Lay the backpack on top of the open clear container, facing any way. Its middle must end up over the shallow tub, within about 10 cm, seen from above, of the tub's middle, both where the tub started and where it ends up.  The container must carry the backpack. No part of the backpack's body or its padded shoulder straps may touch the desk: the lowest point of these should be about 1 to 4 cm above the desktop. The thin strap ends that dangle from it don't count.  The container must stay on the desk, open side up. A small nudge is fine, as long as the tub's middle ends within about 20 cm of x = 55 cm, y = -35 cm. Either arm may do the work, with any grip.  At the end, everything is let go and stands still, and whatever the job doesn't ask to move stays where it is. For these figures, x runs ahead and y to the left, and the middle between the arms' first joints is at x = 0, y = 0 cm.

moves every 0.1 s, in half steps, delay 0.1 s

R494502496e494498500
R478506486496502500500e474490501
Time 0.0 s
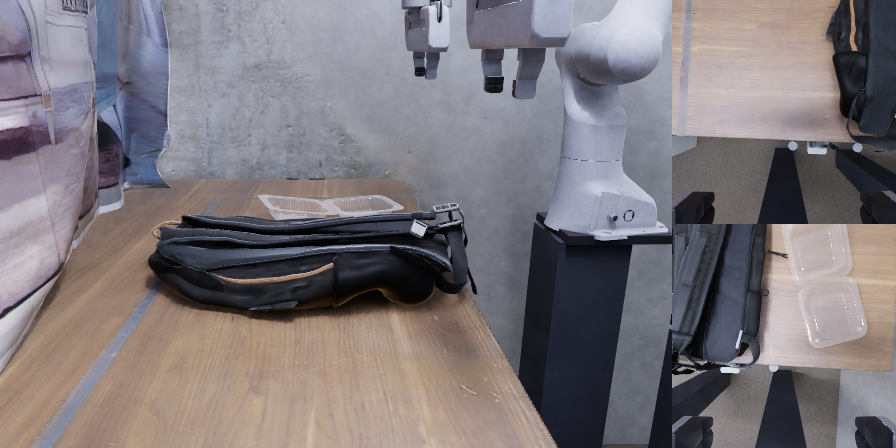C516 R541510529502600502493498600079e654423533 L543509404501600500495500600078e658423408

R455512469492502502500e444478505
R433522454490504502500e412472504
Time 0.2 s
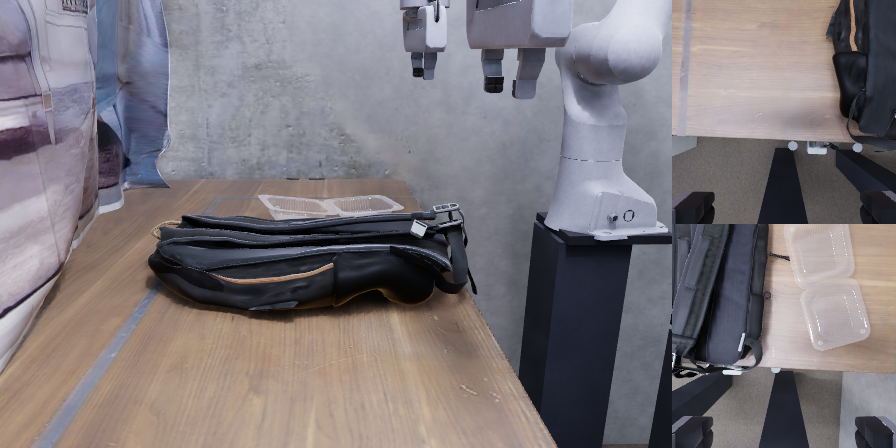C516 R538510527501600500494500600079e651422533 L543509404501600500495500600078e658423408

R419534444490506502500e390472502
R409546434488508500500e372476495
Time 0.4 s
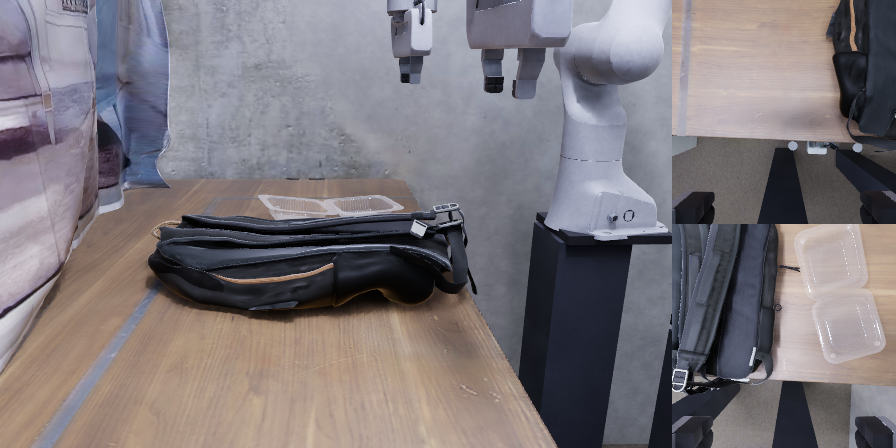C516 R529514520500600495496505600079e639419533 L543509404501600500495500600078e658423408

R402558426488510500500e358486487
R400570422488512500500e352498477
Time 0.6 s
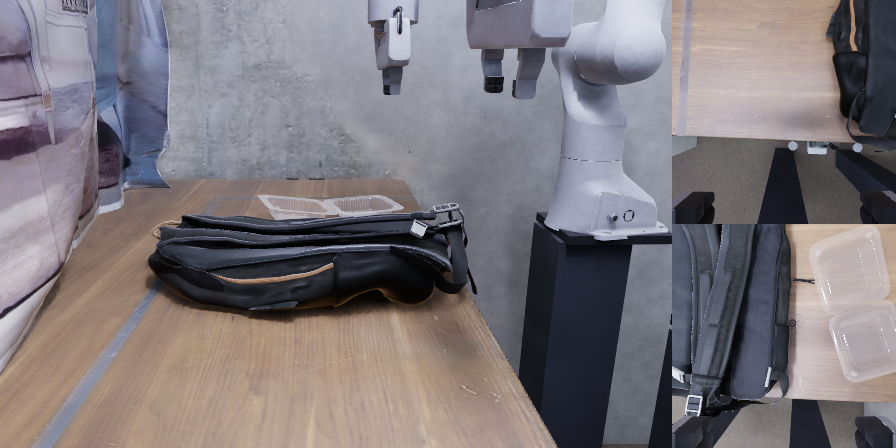C516 R522518514500600492499508600079e629417532 L543509404501600500495500600078e658423408

R406584422490514500500e355512469
R416594422492514500500e361526463
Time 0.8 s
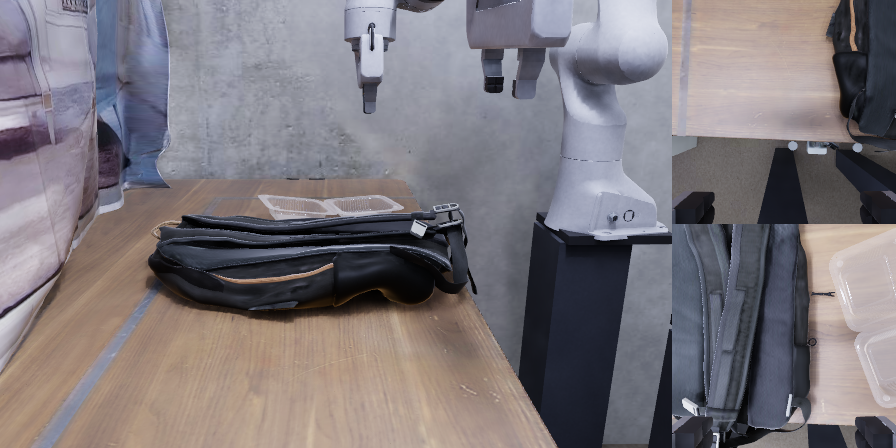C516 R509529504500599487505513599079e610418529 L543509404501600500495500600078e658423408

R426600426494514502500e371536457
R437600433494514502500e387544455
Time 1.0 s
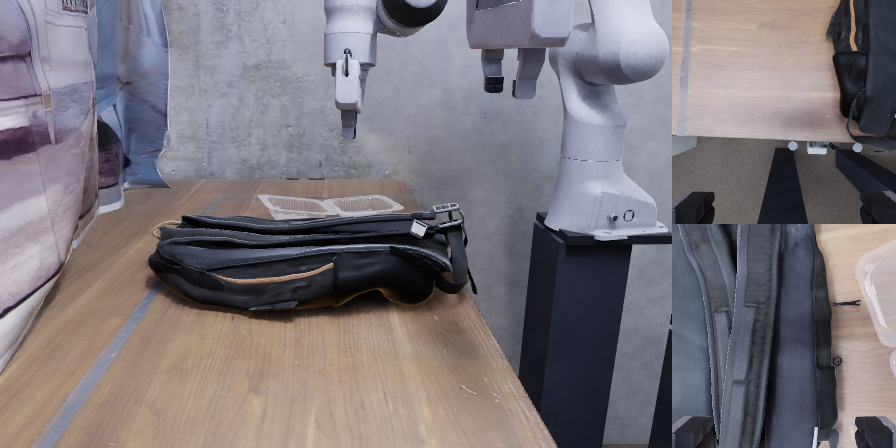C516 R503537498499599486509514599079e600420526 L543509404501600500495500600078e658423408

R451594443496512500500e405548454
R463582455498510500500e425544460
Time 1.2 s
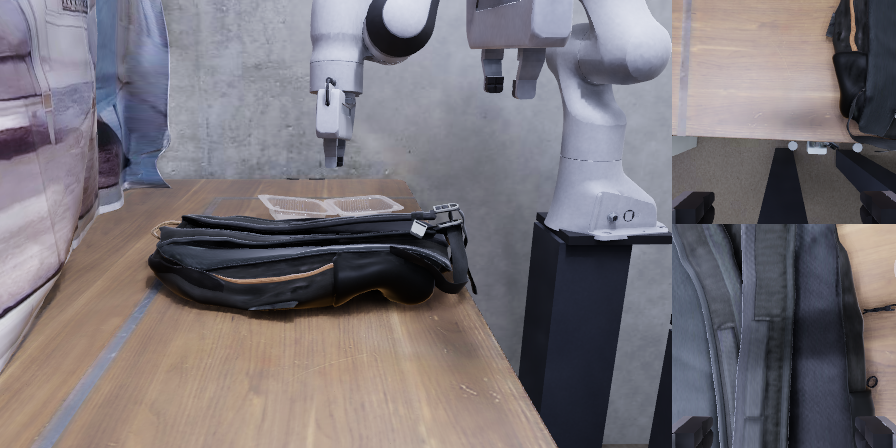C516 R498547491498599484514516598079e589425521 L543509404501600500495500600078e658423408

R473560469500508502500e449536471
R486536484e472522483
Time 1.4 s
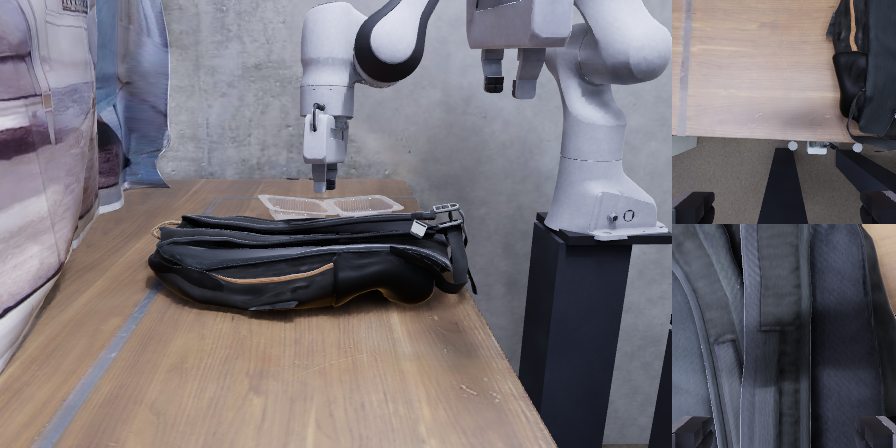C516 R494557486497599484518517597079e581430517 L543509404501600500495500600078e658423408

R494512494e490508494
hold
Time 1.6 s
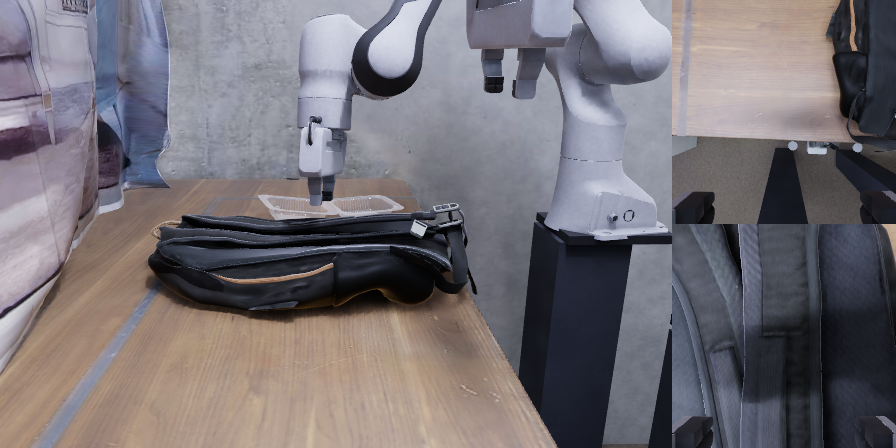C516 R493559486497599484518517597079e579431516 L543509404501600500495500600078e658423408

hold
hold
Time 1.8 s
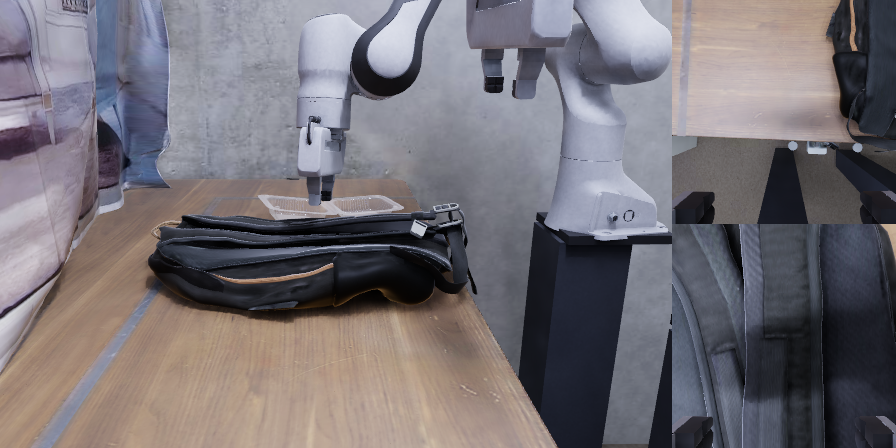C516 R493558486497599484518517597079e579431516 L543509404501600500495500600078e658423408

hold
R498518498
R496532496
R492540494
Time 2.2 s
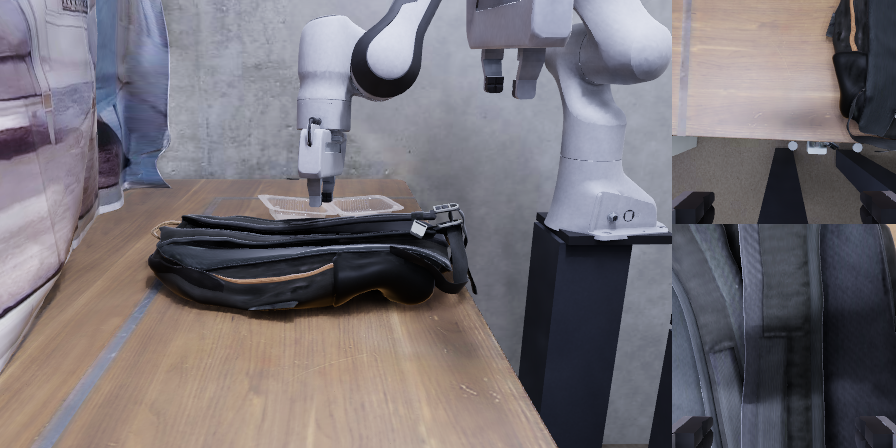C516 R493561485497599484518516597079e577433515 L543509404501600500495500600078e658423408

R494522494
R496512496
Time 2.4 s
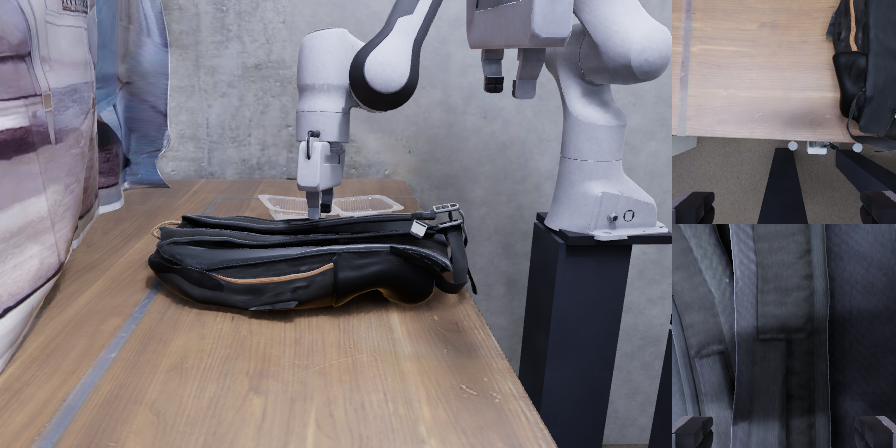C516 R493564485497599484518516597079e575434514 L543509404501600500495500600078e658423408

R498512496
R498520496500498500500
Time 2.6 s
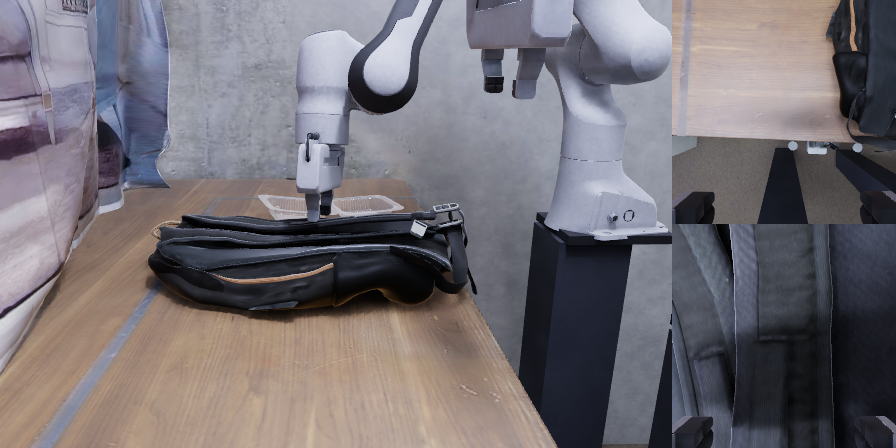C516 R493565485497599484518516597079e574435514 L543509404501600500495500600078e658423408

R496520496
R496514498
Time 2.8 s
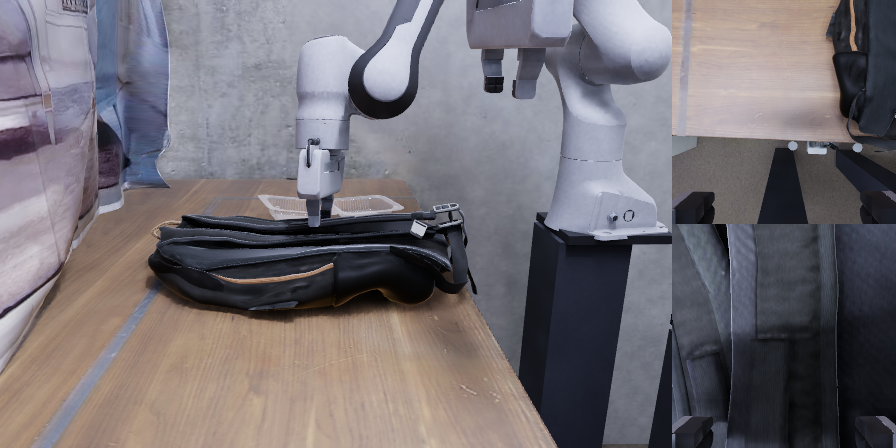C516 R493568484498599484517516597079e573436513 L543509404501600500495500600078e658423408

R498514498
R498516496
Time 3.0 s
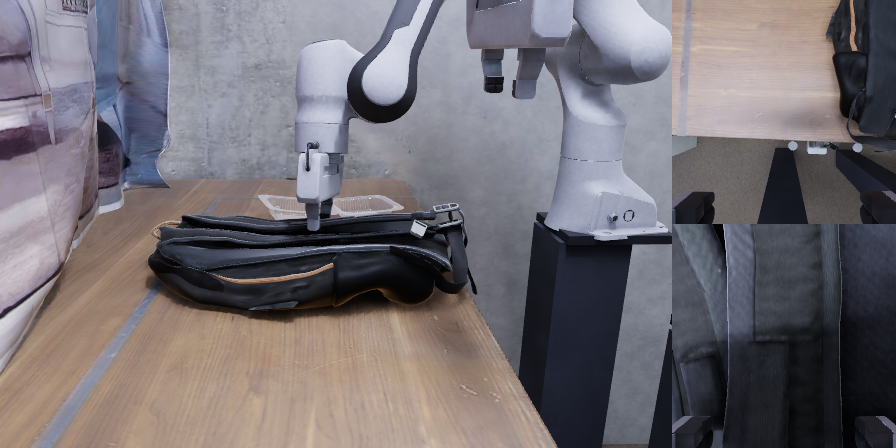C516 R493568484498599484517516597079e572437513 L543509404501600500495500600078e658423408

R498512496
R496504498
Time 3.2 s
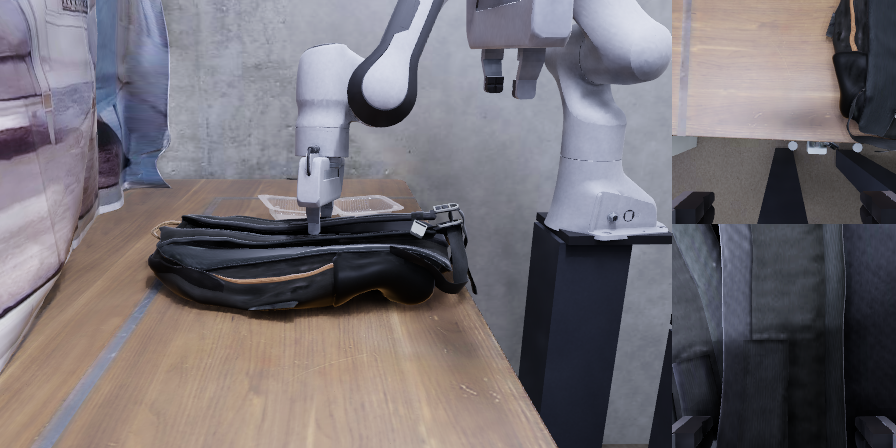C516 R493570484498599484517516597079e572437513 L543509404501600500495500600078e658423408

hold
hold
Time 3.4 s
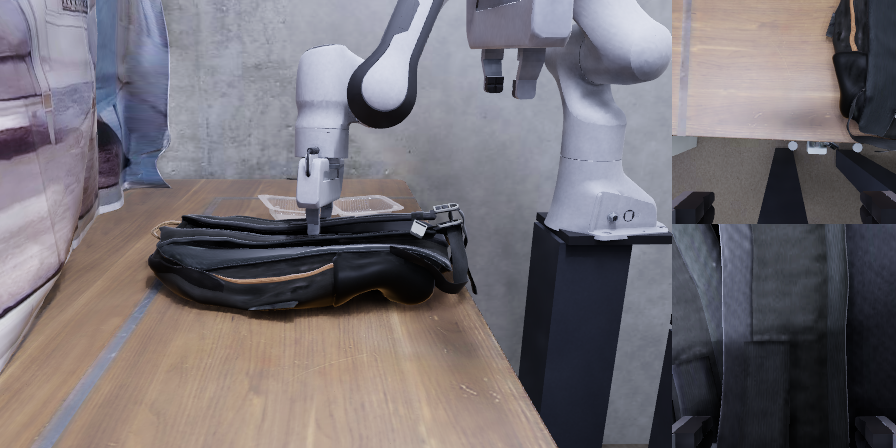C516 R493570484497599484517516597079e571438513 L543509404501600500495500600078e658423408

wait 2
R498500500500500500460
R500500500500500500460
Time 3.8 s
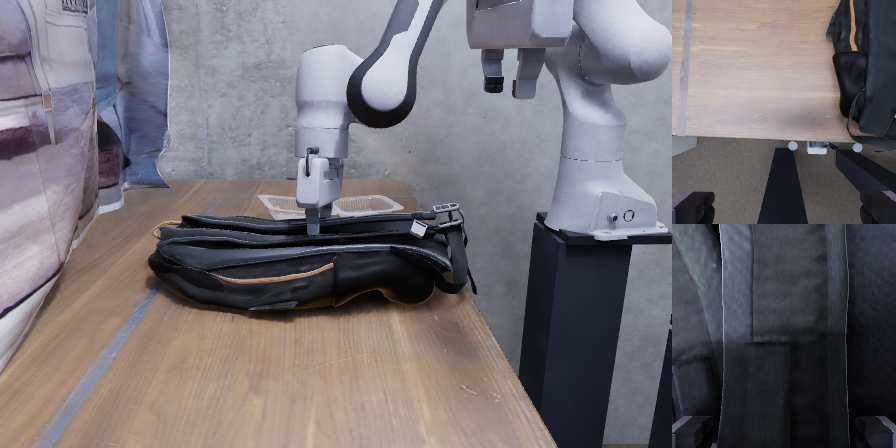C516 R492570484497599484517516597075e571438513 L543509404501600500495500600078e658423408

R500500500500500500460
R500500500500500500460
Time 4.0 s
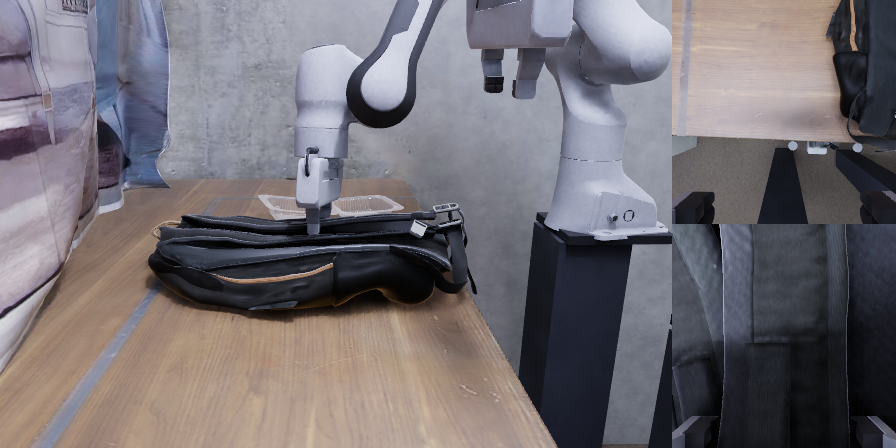C516 R492570484497599484517516597070e571438513 L543509404501600500495500600078e658423408

R500500500500500500460
R500472500
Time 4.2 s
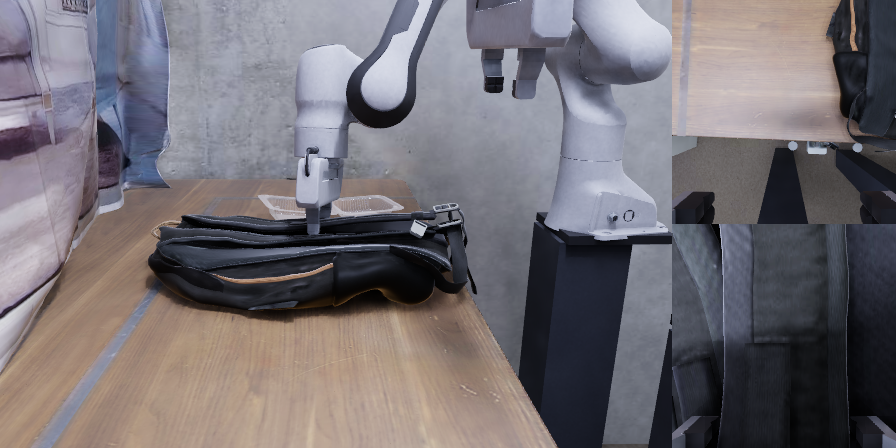C516 R492570484497599484517516597070e571438513 L543509404501600500495500600078e658423408

R500444500
R500400500
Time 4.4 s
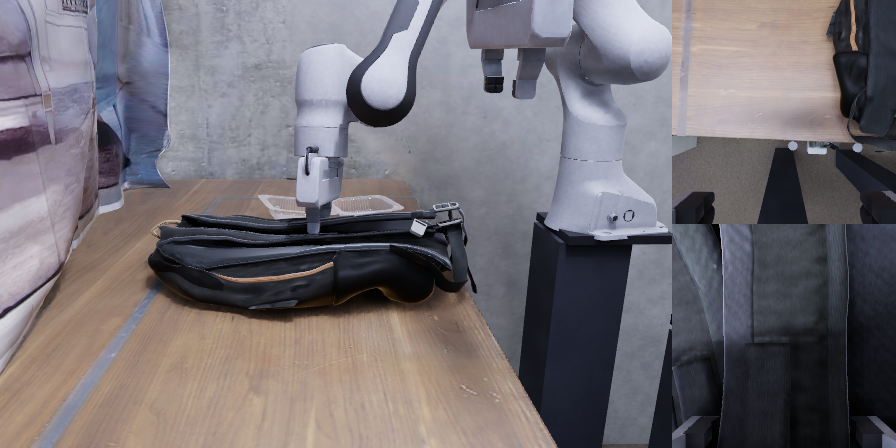C516 R492568484497599484517516597070e573436513 L543509404501600500495500600078e658423408

R502380500
R504426500
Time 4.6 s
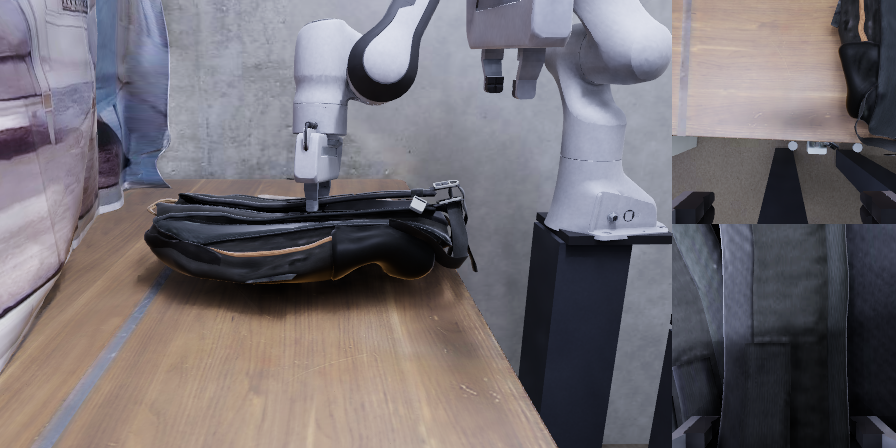C516 R492554483497599483517517597070e580431516 L543509404501600500495500600078e658423408

R504478502
R502512502
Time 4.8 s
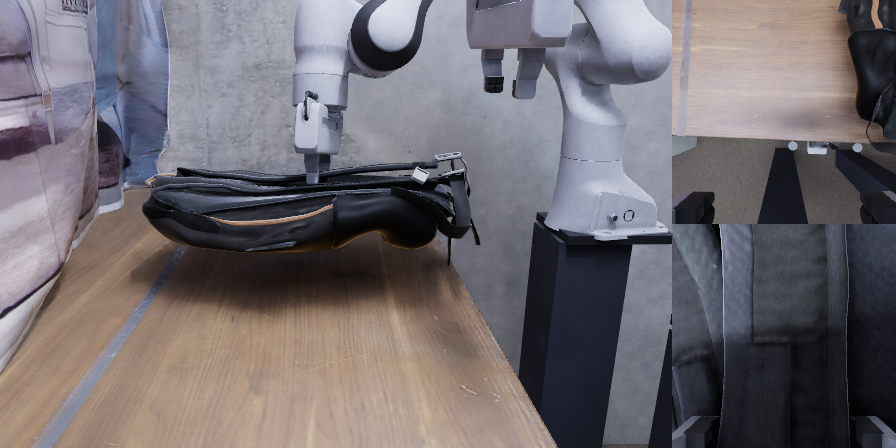C516 R492550484498599483517517597070e583429517 L543509404501600500495500600078e658423408

hold
R496486498
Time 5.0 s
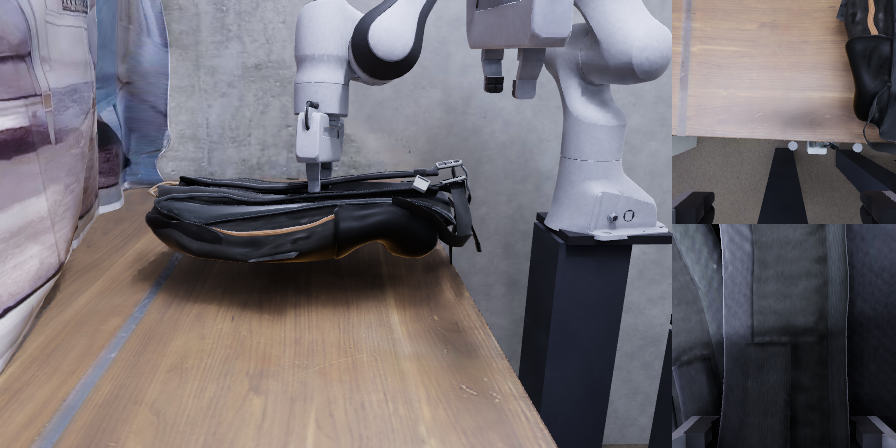C516 R492552484497599484517516597070e582429516 L543509404501600500495500600078e658423408

R498490500
hold
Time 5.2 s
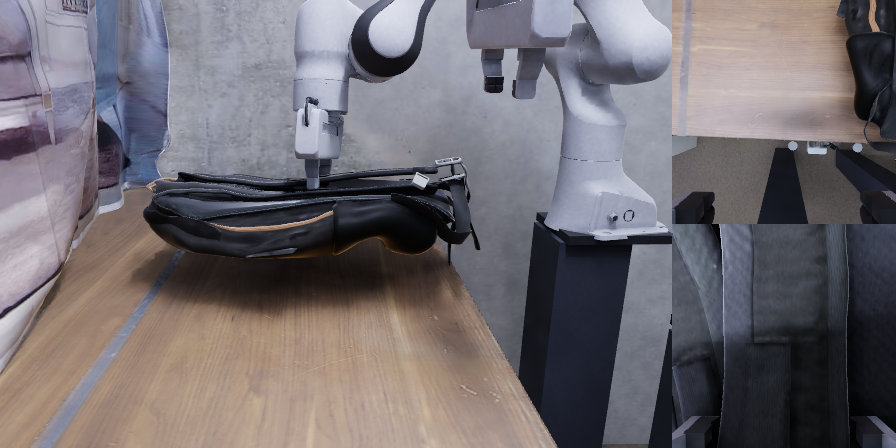C516 R492551484497599484517517597069e582429516 L543509404501600500495500600078e658423408

hold
hold
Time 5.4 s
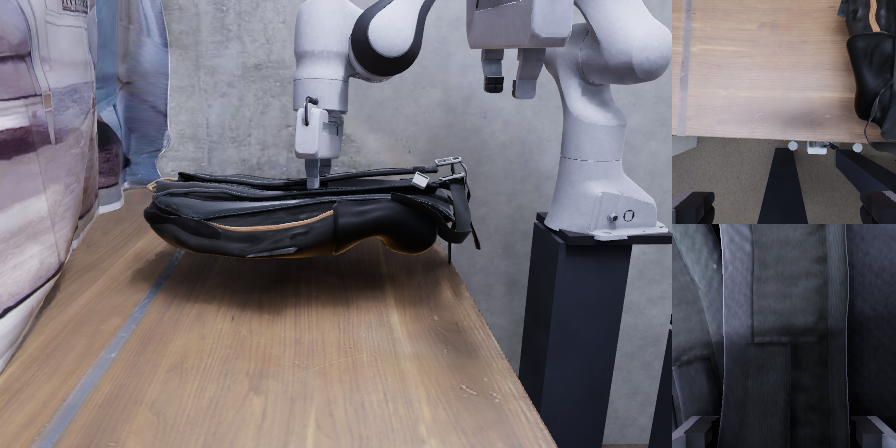C516 R492551484497599484517516597069e582429516 L543509404501600500495500600078e658423408

hold
R505494528500496500490
R511488558500490500490
R514488578500488500490
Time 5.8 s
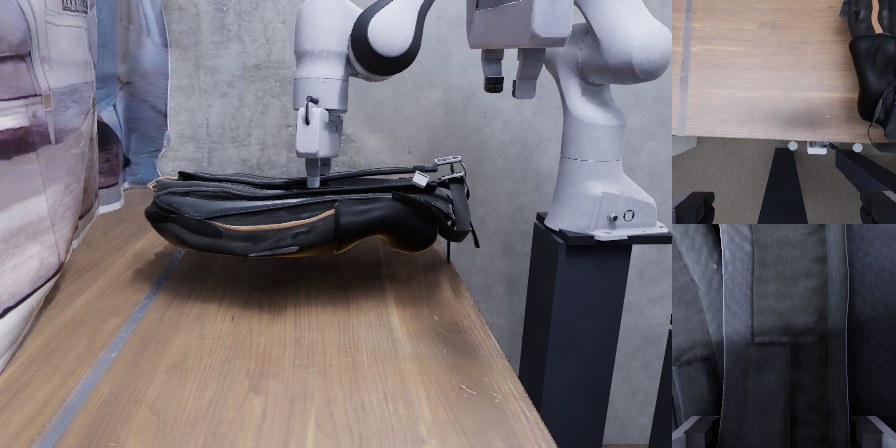C516 R493550489498599484514516598069e584428518 L543509404501600500495500600078e658423408

R512492574498490502490
R511500552498492502490
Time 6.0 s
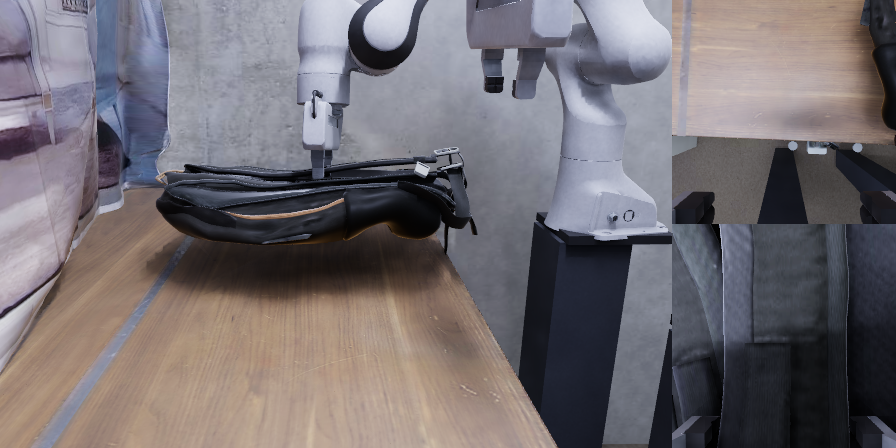C516 R494549496498599484511516598069e585427520 L543509404501600500495500600078e658423408

R511502554498490502490
R511498562500488500490
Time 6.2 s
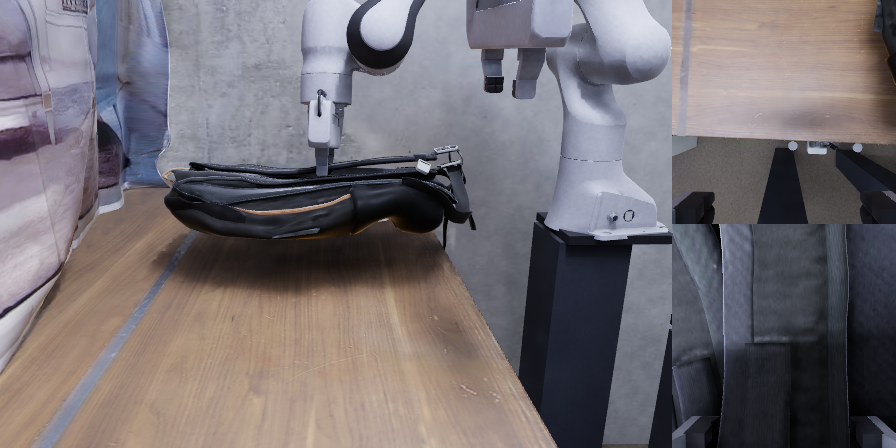C516 R495550501498599484508517598069e586426522 L543509404501600500495500600078e658423408

R512498572500490500490
R509498548500494500490
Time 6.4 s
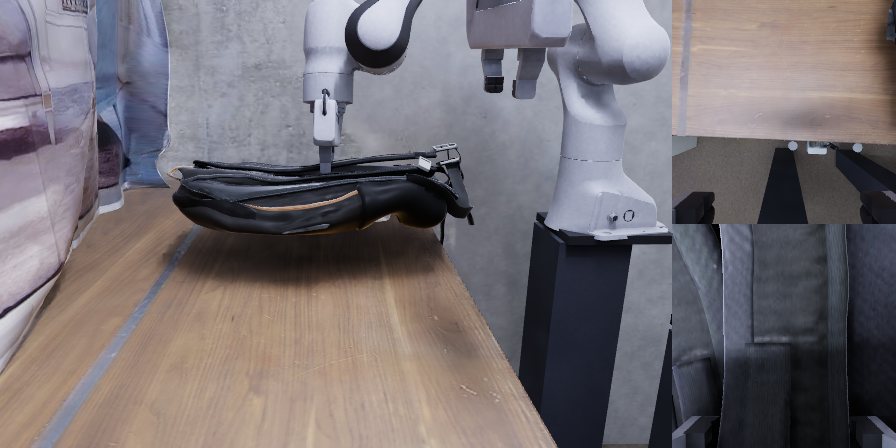C516 R496550508499599484504516599069e587425524 L543509404501600500495500600078e658423408

R509498544498492502490
R511500550498490502490
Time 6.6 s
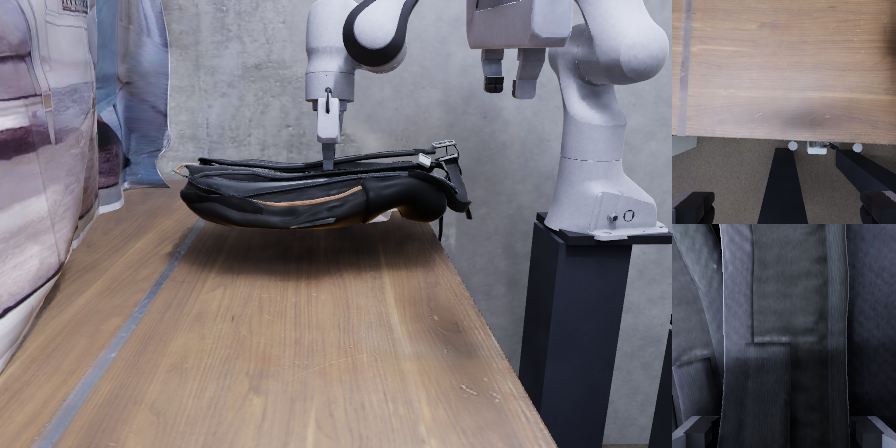C516 R496550514499599484501516599069e587425526 L543509404501600500495500600078e658423408

R514500574498490500490
R511498554500492500490
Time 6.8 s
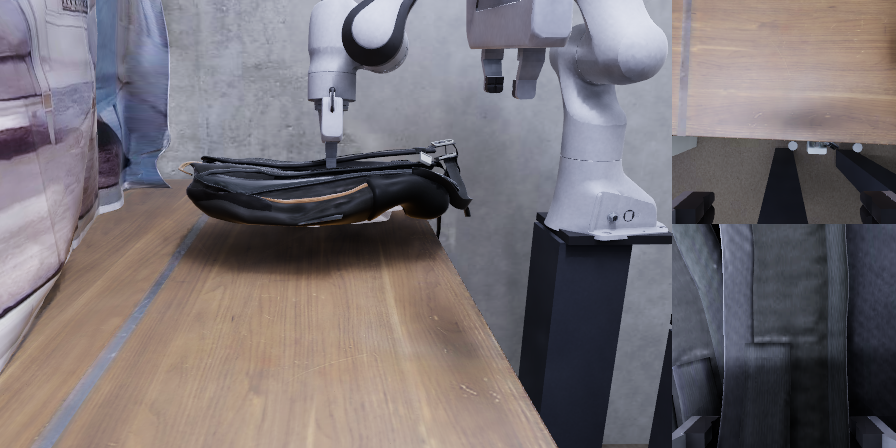C516 R497550520499599483497517599069e588424527 L543509404501600500495500600078e658423408

R509496542500492500490
R511498552500490502490
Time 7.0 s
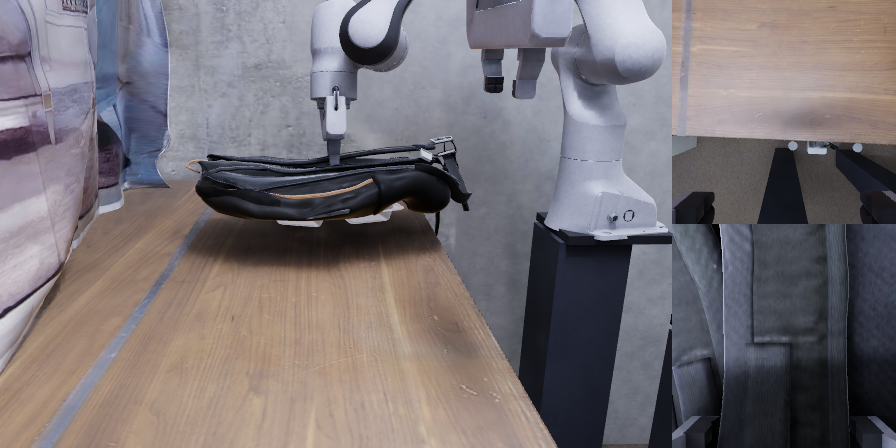C516 R498549526499599483495517598069e589424529 L543509404501600500495500600078e658423408

R514500576498488500490
R511500554498492500490
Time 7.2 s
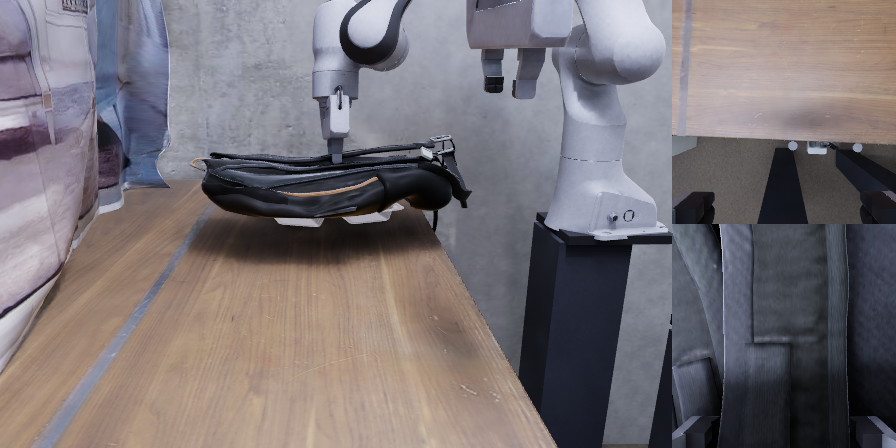C516 R499550532499599484491516598069e589424530 L543509404501600500495500600078e658423408

R507498542498492500490
R509498548500490502490
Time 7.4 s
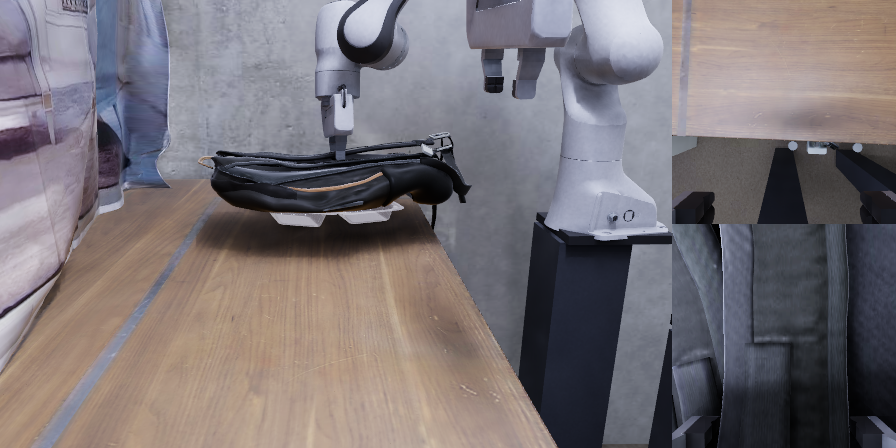C516 R500550538500599483488517598069e589424532 L543509404501600500495500600078e658423408

R512500576500490500490
R511500550500494500490
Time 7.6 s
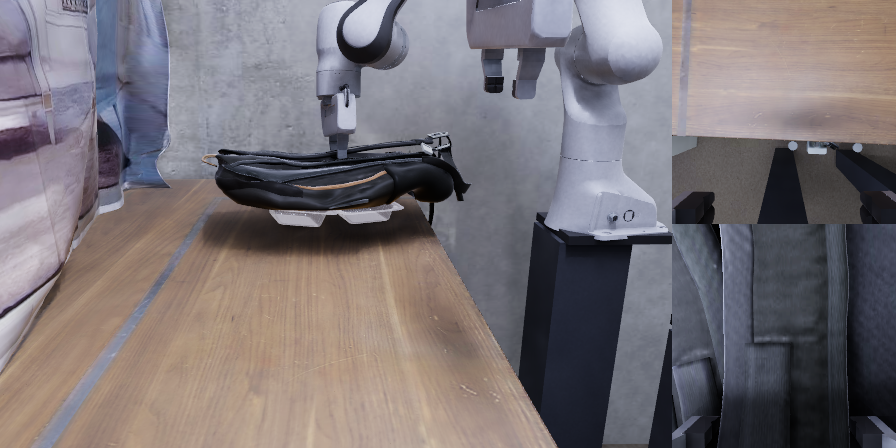C516 R501550544500599483484516597069e589424533 L543509404501600500495500600078e658423408

R507504538498492500490
R505510544498490500490
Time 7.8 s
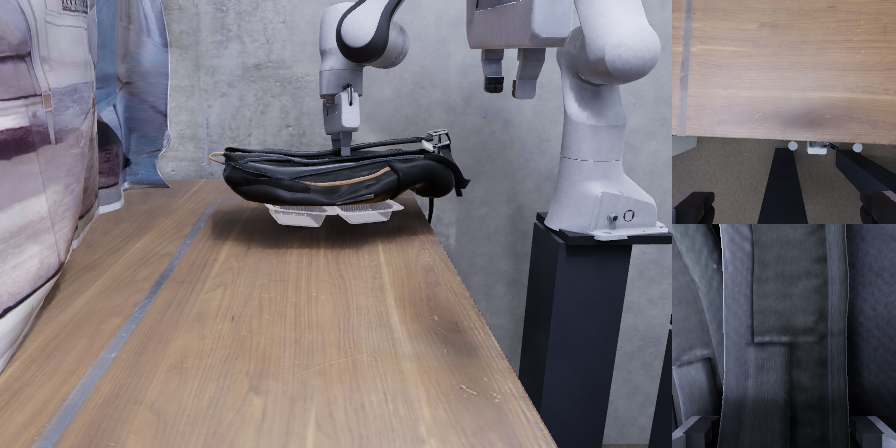C516 R502550549500599483482516597069e589424535 L543509404501600500495500600078e658423408

R509514560498492500490
R505524544500494500490
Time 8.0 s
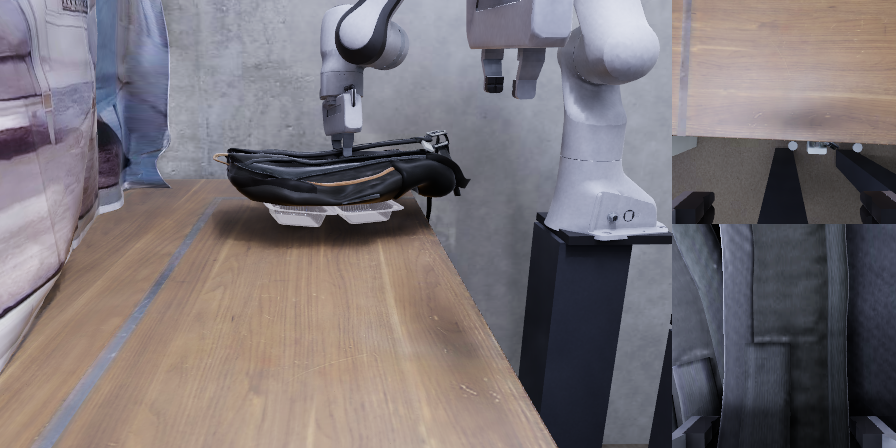C516 R503551555501599483478517596069e588424536 L543509404501600500495500600078e658423408

R502530516
R500532512500498502490
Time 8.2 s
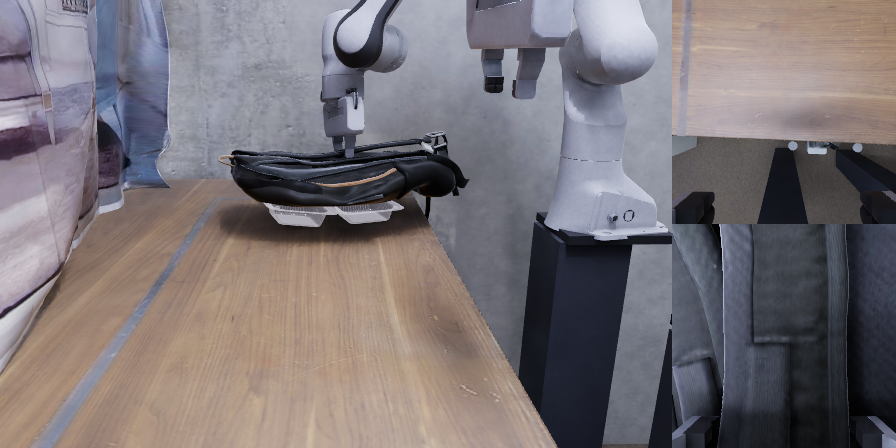C516 R504553559501599483477517596069e587425537 L543509404501600500495500600078e658423408

R500524516
R500516508
